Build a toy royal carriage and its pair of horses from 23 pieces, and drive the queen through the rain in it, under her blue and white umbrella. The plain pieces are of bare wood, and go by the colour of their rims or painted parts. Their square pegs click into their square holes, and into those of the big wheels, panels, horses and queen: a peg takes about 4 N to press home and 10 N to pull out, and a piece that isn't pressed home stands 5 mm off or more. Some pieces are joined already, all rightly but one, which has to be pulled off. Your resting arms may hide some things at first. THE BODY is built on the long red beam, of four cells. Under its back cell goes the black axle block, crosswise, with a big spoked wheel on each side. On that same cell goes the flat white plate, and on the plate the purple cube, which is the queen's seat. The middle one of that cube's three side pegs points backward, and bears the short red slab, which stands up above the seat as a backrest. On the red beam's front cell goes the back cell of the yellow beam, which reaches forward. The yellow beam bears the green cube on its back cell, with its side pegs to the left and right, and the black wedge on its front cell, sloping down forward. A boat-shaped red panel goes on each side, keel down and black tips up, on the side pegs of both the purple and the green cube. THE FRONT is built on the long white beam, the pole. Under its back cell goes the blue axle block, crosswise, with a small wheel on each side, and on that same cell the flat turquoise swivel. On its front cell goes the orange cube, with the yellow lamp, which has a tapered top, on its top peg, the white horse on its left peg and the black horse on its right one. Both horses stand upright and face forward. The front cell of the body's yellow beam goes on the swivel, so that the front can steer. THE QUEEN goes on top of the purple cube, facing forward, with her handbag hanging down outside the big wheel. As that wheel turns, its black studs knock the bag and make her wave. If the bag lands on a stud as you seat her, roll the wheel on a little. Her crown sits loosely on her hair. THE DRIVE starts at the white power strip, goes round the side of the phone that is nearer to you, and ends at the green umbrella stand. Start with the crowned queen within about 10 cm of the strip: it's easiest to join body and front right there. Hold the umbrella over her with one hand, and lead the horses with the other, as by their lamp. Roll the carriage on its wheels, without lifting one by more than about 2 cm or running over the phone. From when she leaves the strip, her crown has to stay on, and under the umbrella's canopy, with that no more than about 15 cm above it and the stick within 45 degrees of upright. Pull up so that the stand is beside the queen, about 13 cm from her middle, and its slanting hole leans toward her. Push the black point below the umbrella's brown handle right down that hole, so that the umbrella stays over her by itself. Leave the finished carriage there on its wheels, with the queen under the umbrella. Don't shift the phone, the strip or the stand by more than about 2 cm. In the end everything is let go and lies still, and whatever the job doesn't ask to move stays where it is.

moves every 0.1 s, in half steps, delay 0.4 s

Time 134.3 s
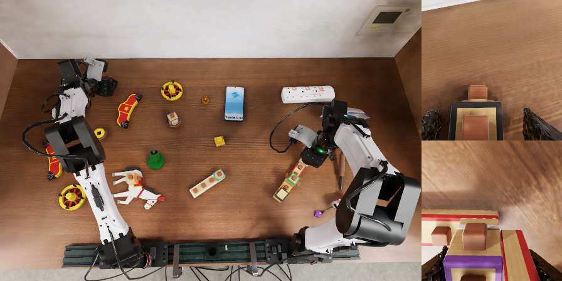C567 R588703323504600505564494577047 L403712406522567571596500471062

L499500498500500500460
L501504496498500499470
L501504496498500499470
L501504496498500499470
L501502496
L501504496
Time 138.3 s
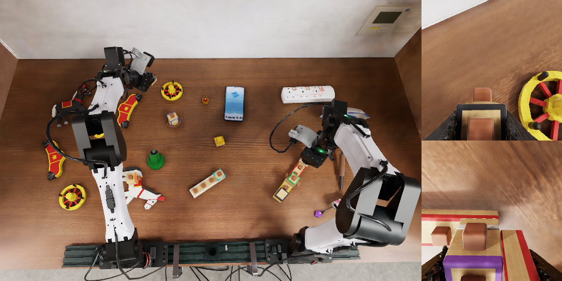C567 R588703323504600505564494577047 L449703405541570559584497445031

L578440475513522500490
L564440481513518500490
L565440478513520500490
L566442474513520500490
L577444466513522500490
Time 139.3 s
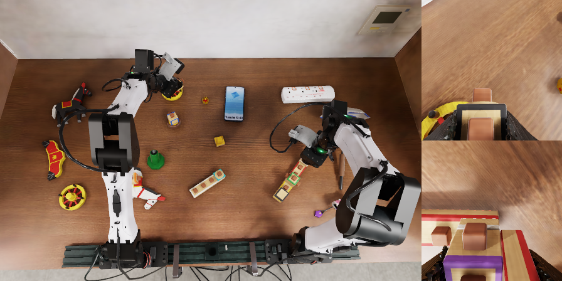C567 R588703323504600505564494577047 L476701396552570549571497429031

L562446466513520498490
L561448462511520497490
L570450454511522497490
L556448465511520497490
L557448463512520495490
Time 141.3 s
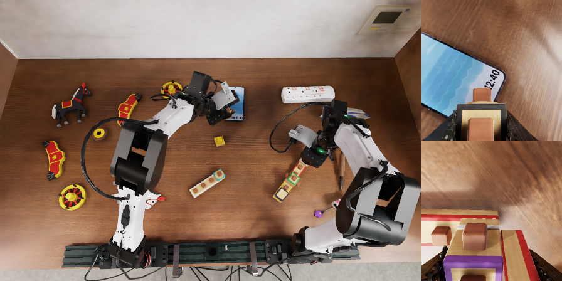C567 R588703323504600505564494577047 L522701363568570523535496406031

L537462444511520493490
L537464440511520493490
L543468425509524492490
L536466442509520492490
L532470441509520492490
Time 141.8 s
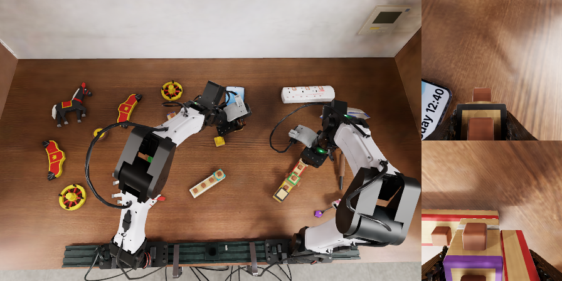C567 R588703323504600505564494577047 L531702352570570515525497403031

L529474436509520492490
L534476427507522492490
L528472441507520492490
L519482458507516492490
L510490472509512492490
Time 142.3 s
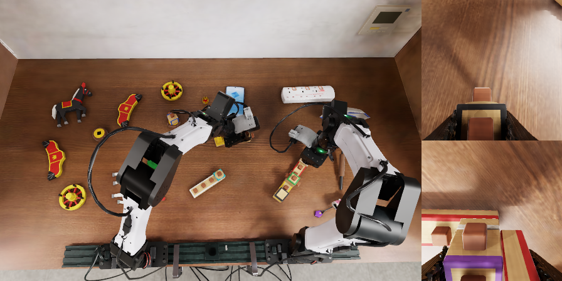C567 R588703323504600505564494577047 L538704340571569509515497401031

L508496471509512492490
L508494473506510493490
L504498480504508495490
L502500486504506495490
L500504487504506495490
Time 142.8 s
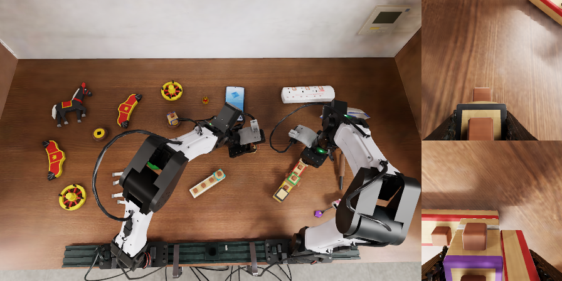C567 R588703323504600505564494577047 L542707332573569503507498400031

L498512487501506498490
L498510487501506498490
L498514487501506498490
L498522487499506498490
L496526484498506499490
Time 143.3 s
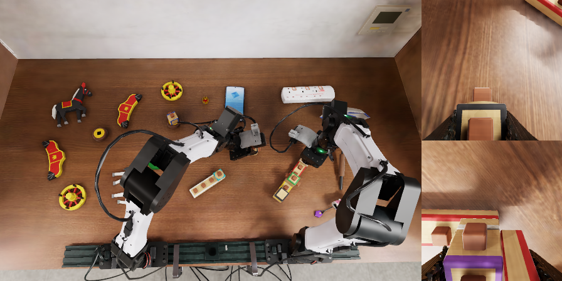C567 R588703323504600505564494577047 L543708330574567504505500400031

L495522482498506501490
L496514484498506499490
L498508487498506499490
L498508487498506499490
L498508487498506499490
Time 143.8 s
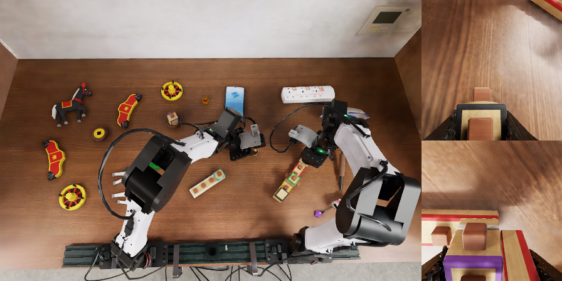C567 R588703323504600505564494577047 L543710331574567504505501400031

L498508487498506499490
L498508487499506498490
L498508487499506498490
L498508487498506499490
L496508486498506499490
L498508487498506499490
L498508487
L498508487
L498506487
L498508487
L497508489
L497508489
L497508489
L497508489
L497508489
L497508489
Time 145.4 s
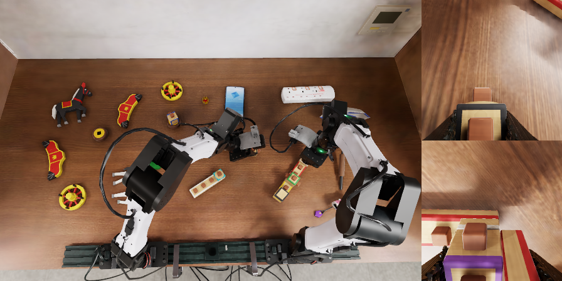C567 R588703323504600505564494577047 L543710330574567503504500400031

L497508489
L497508489
L497506491
L498504493
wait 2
L500500500501500498533
L500500500501500498533
L500500500500500500526
hold
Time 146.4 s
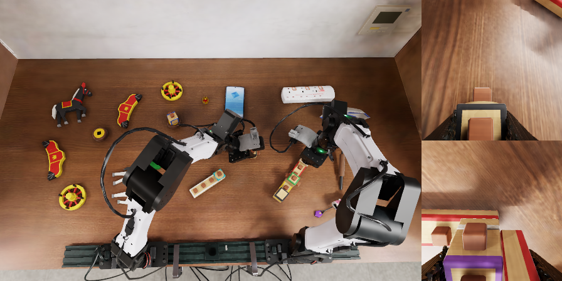C567 R588703323504600505564494577047 L543711329574567502503500400031

hold
hold
hold
hold
hold
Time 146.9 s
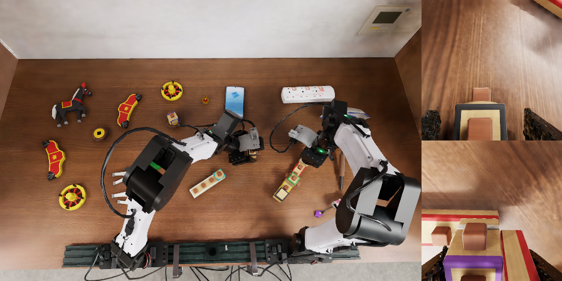C567 R588703323504600505564494577047 L543712329575566502502500400063

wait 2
R500474500509500497490 L481484501499502502500
R500448500518500495490 L465468500
R483420509518490495490 L445442511502500492500
R465402519514482496490 L429416523506496479500
R444414534509472497490 L428412525510494467500
R437426544511466497490 L440422518510494459500
R447446532509470498490 L459442505506496464500
R443460525505468497490 L457448491502498465500
R432468524502466499490 L450444492503496461500
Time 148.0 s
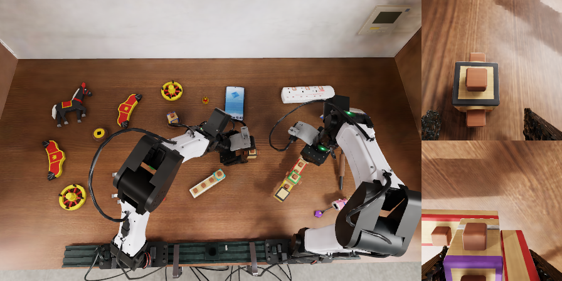C567 R584693324504599509560490579047 L533709328575566500503496400063

R440474520501470498490 L458442494503496468500
R438476519502468499490 L458446488501498469500
R433476516502466499490 L459444484503500470500
R440480513502468499490 L468450482504500474500
R435484510501468498490 L469454485502500480500
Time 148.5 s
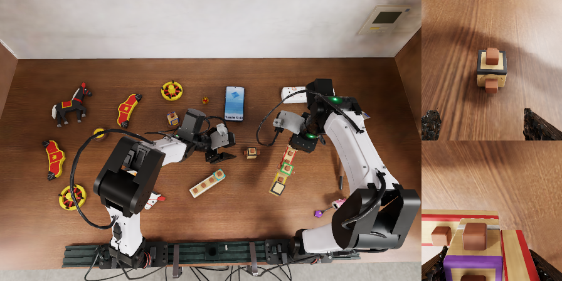C567 R571683330502599514542487590047 L523704330588548506507501400063

R429486508501466498490 L473456486501500482500
R436488506502470499490 L478458489503500484500
R437494502502470499490 L485462495503500488500
R439500501502470501490 L492466500502500492500
R437504500500470500490 L493468502504498493500
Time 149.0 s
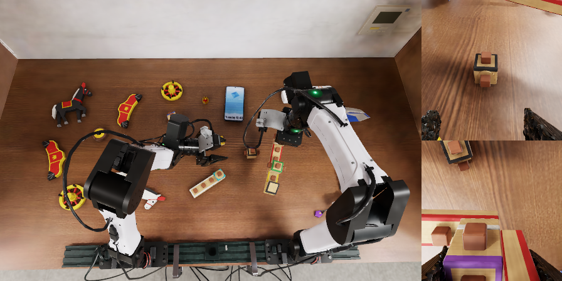C567 R558680333500599514524487596047 L517700327594534508508501400063

R458502500500478500490 L493468504504498495500
R470508502502484501490 L493470504504498495500
R479514502504488501490 L493472504503498497500
R477520500502488501490 L492472506503496497500
R482528490498488499490 L492472506503496497500
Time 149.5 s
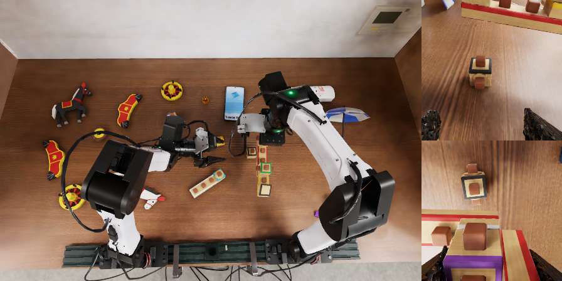C567 R546681332498599512505488599047 L515699326595530507507501400063

R487530486495490496490 L492470506505496497500
R493530488494492498490 L492470506506496495500
R497530489496494499490 L492472506506496495500
R499530489496496499490 L492474506503496497500
R500530487496496499490 L492474506
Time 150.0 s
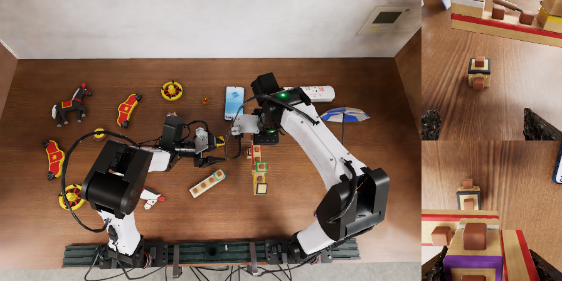C567 R542682334496599515500485599047 L515699326595530506506500400063

R499524489496496499490 L492474506
R500520487496496499490 L492474506
R499514489496496499490 L492474506
R499514489496496499490 L493478504
R499512489 L496488501
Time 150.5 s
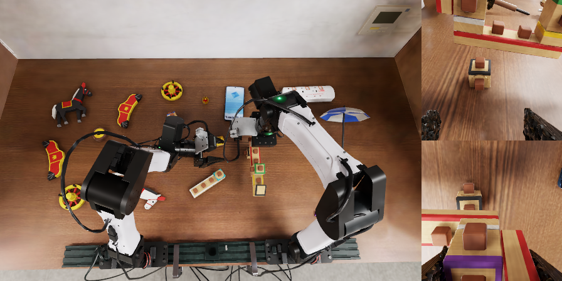C567 R541686334496599515499485599047 L515698326595530506506501400063

R499512489496496499490
R499512489
R499512489
R499512489
R499512489
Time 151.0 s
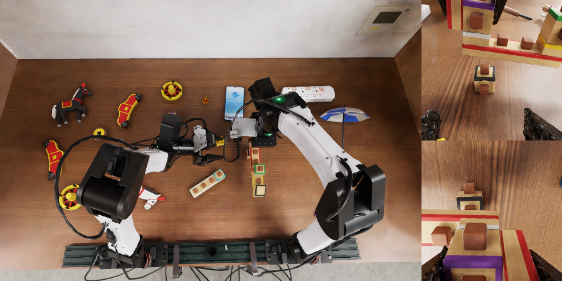C567 R541686333496599515499485599047 L514695327595528508508503400063

R498510491
R497506495
R497504497
hold
hold
hold
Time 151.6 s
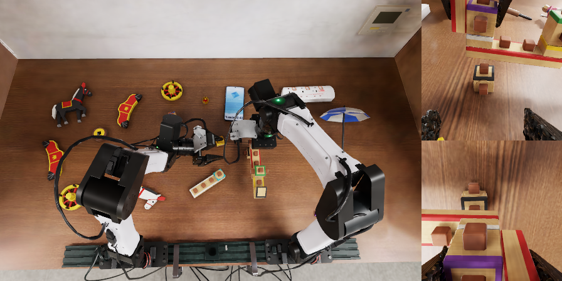C567 R541688332497599514497486599047 L514695326595528508508502400063

hold
R500506500498500499490
R500512500496500499490
R500514500495500496490
R502516501495500496490
R501514502495500496490
R503512503
R503510503496502499490
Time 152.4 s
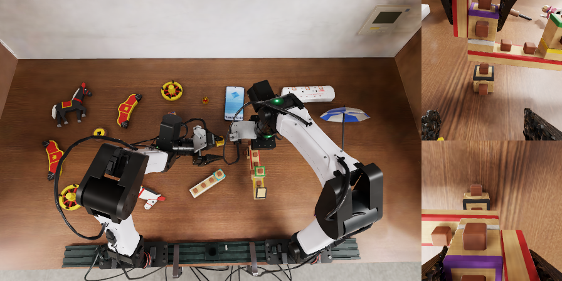C567 R541689332497599512497488599047 L514695326596528508508502400063

R503504503
R503502505
R503498505
R503498505
R503496505
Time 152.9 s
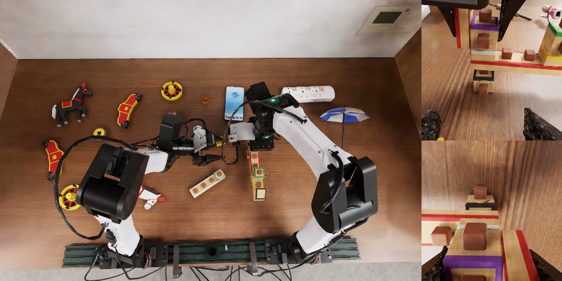C567 R541692332498600509496491600047 L514695326596528508508502400063

R503496505
R503496505
R503496505
R503496505
R503496505
R501496504
R501494504
R501494504
R499500502500500500490
R499506502498500499490
R500510500
R500510500496500499490
R500508500
R500508500
R500506500
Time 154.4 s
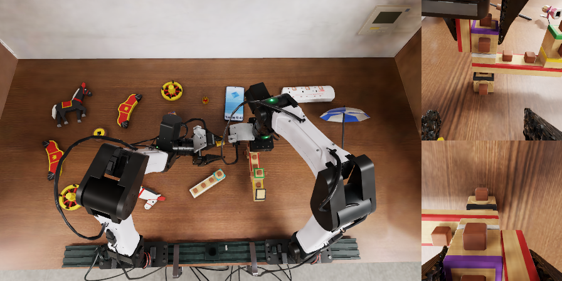C567 R541694332499600507496493600047 L514695326596528508508502400063

R500506500
R501504498
R501504498
R502504499
R502504499
R501504498
R501504498
R501504498
R501504498
R501504498
R501504498
R501504498
R501504498
R501510498496500499490
R501514498
R501520496495500496490
R502524494493500496490
R504526493491500495490
R507524492491502495490
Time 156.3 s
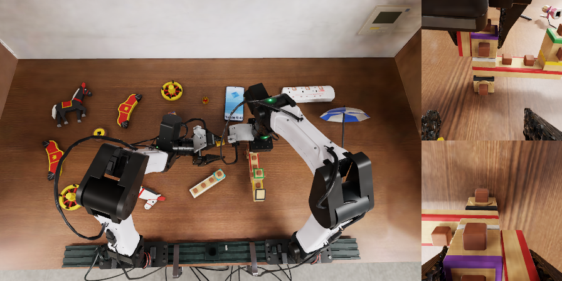C567 R541695332499600506496494600047 L514695326596528508508502400063

R507528490489502495490
R506532487489500495490
R506532487489500495490
R506530487489500495490
R508530488489502495490
R508532488489500495490
R505524489491500495490
R504518493492500498490
R504516495494500498490
R501512496
R502512494
R501512496
R501512496
R501512496
R501512496
R501512496
R501512496
R501512496
R501512496
R501512496
R501512496
R501512496
R501512496
R500502500500500500490
R499492502504500501490
R499490502
R499490502
R499488502
R499486502
R499486502
R499486504
R499486504
R499486504
R499486504
R499486504
R499486504
R498486506506500502490
R498486506506500502490
R499486504
R499486502
R499486504
R499486504
R501466502512500503490 L492482519499496502517
R501446502517500505490 L483466535496490505517
R501440502519502506490 L471456562498482506508
R502442501517502505490 L462450585502474509500
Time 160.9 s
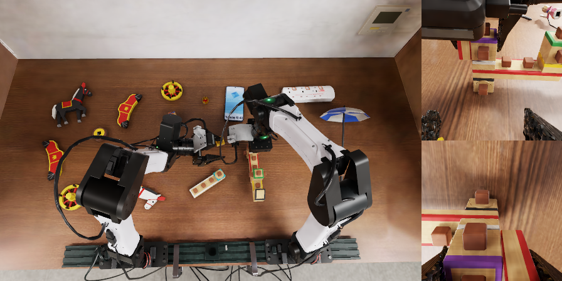C567 R541696332499600505496495600047 L514695326596528508508502400063

R505454497512502503490 L456464587499472510500
R504466499510502503490 L448474585499470512500
R502472501508502502490 L443480585496468513500
R502474501508500502490 L445482580496468513500
R501476502508500502490 L439482578498468514500
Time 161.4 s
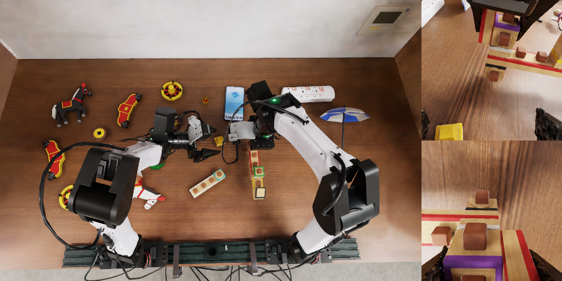C567 R541690332497599511496489599047 L509691333593533514517494402080

R501476502508500502490 L434486574495468515500
R500476500508500502490 L433486572495470515500
R500476500508500502490 L430488569495470515500
R502476501508500502490 L426492568494470515500
R502476501508500502490 L427498562494470515500
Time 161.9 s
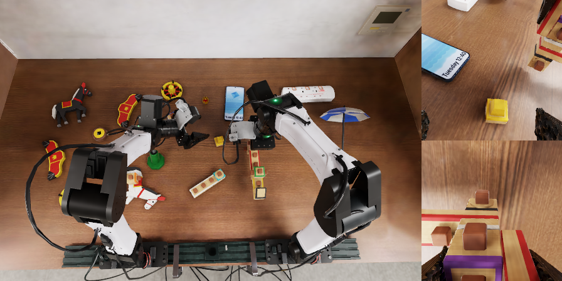C567 R541690332497599512496488599047 L498690345586543528536488407080

R502476499506500502490 L422500560492470514500
R502476499506500502490 L420510553489468516500
R500476500508500502490 L418512553490470514500
R499476502508500502490 L415518548485470514500
R500476500508500502490 L412522543483470514500
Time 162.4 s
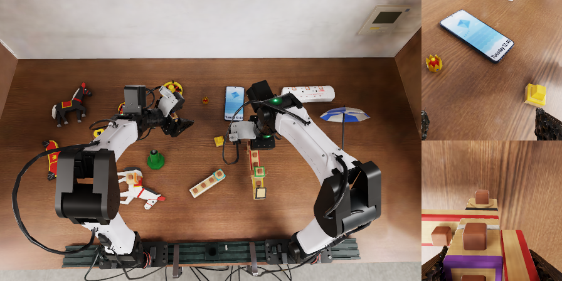C567 R541689332497599512496488599047 L483688355576552540554485417080

R502476501508500502490 L413524541485470514500
R502476501508500502490 L410524536485470514500
R502476501508500502490 L409524534483470516500
R502476501508500502490 L408524529483470514500
R502476501508500502490 L405522526483470514500
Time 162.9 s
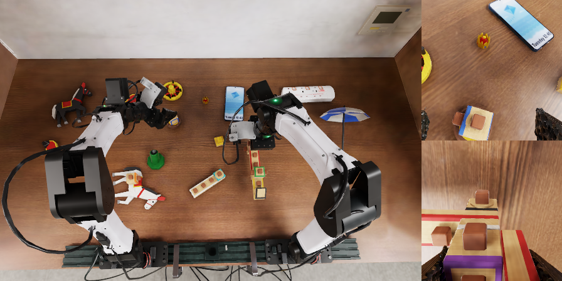C567 R541689332497599512496488599047 L467687361563561548569483430080

R501476498506500502490 L402524521481470513500
R502476501506500502490 L404524520481472513500
R500480500506500502490 L404526513483472516500
R499484502 L403526509483472516500
R499484502 L401526504481472515500
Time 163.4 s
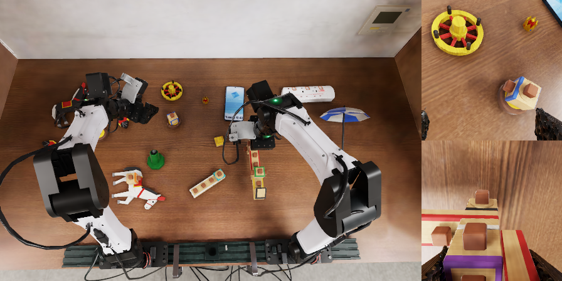C567 R541689332497599512496488599047 L448689364548572551583481448080

R501484502 L399526502480472513500
R501484502 L399526497480472513500
R499484502 L400526493481472513500
R499484502 L401526488480472513500
R499484502 L403526484480472513500
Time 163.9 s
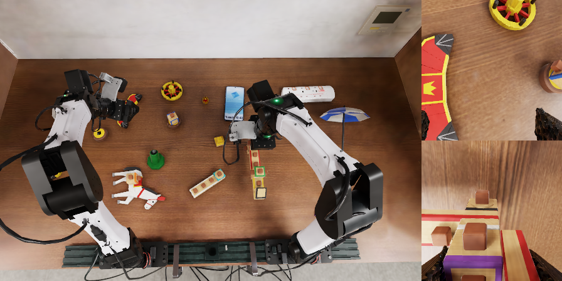C567 R541688332496599513496487599047 L432690363535580549592482464080

R499484502 L403526482480472513500
R501484502 L430524490484480512500
R501486502 L431524486482480511500
R499490502 L423524477480478511500
R499492502 L412524472478476510500
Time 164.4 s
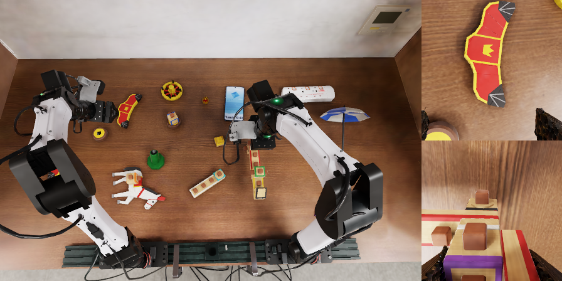C567 R541688332496599513496487599047 L415692359522587543597483484080

R499494502 L427524480485480510500
R501494502 L430524477483482509500
R501494502 L428524468481480509500
R499494502 L419524464478478510500
R499494502 L433524474483482509500
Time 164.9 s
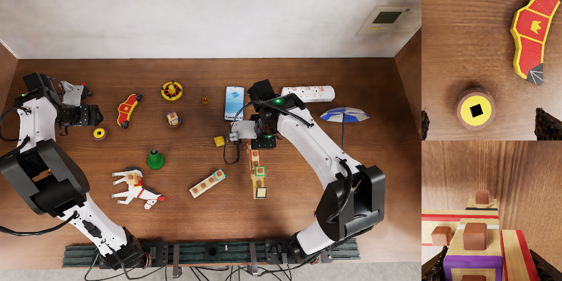C567 R541687332496599514496486599047 L401693353513592536599486499080

R499494502 L432524469481482509500
R501494502 L430526461479480508500
R501494502 L424526453477478508500
R499494502 L435524464481482507500
R499494502 L437526460481482509500
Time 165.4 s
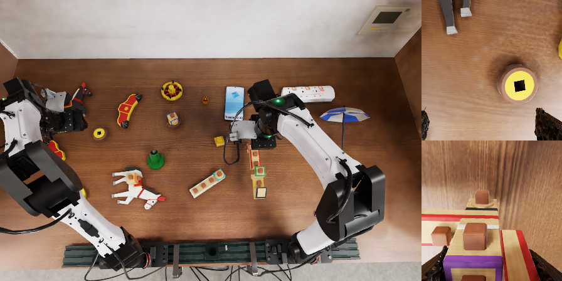C567 R541687332496599514496486599047 L390694345506596528599490512080

R499494502 L440528457479482508500
R501494502 L441530453477482506500
R501494502 L445528461481484507500
R499494502 L451532467484486506500
R499496502 L460532474486490506500
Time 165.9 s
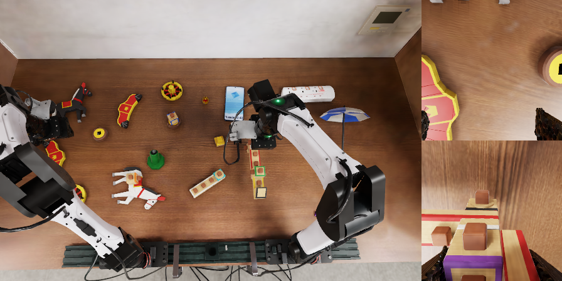C567 R541687332496599514496486599047 L379695337501598518597494524080

R499496502 L465534477486492504500
R501496502 L469534478486492504500
R501496502 L474532482487492502500
R499496502 L481534488489494503500
R499496502 L483536493491496502500
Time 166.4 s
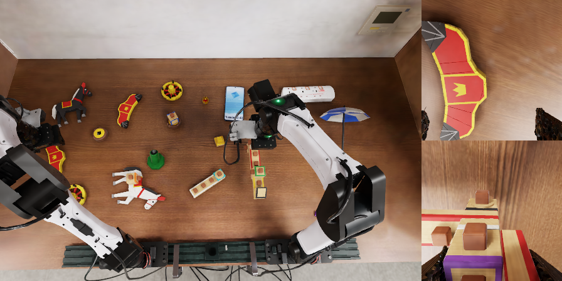C567 R541687332496599514497486599047 L372697329498599511594498533080

R499496502 L487540494491498502500
R501496502 L489546495492498500500
R501496502 L492546493492498500500
R499496502 L495544490490498499500
R499496502 L495540490490498499500
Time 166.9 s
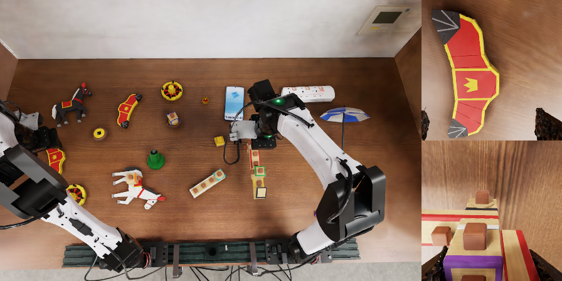C567 R541687332496599514497486599047 L370699327497600508594500535080

R499496502 L492538491490498499500
R501496502 L492536491490498499500
R501496502 L492536491490498499500
R499496502 L492534491492498500500
L492534491492498500500
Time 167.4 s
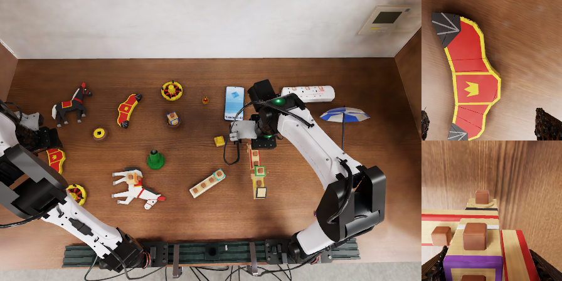C567 R541687332496599514497486599047 L370700328497600508594500535080

L492534491492498500500
R501498502 L492534491492498500500
R501496502 L492534491492498500500
L497530491492498500500
L498520493494498500500
R499498502 L499506498
R499498502
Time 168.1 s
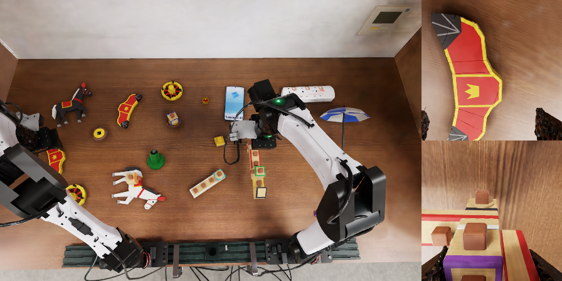C567 R541687332496599514497486599047 L369701328497600508593500536080

hold
hold
L497518503498500499500
L497530503497500497500
L499536502495500494500
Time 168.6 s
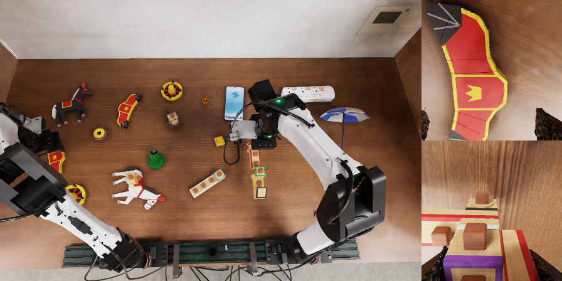C567 R541687332496599514497486599047 L369704326497600505593501536080

L499532502
L496522505498500499500
L497516503
L499518502499500498500
L499514502
L499516502
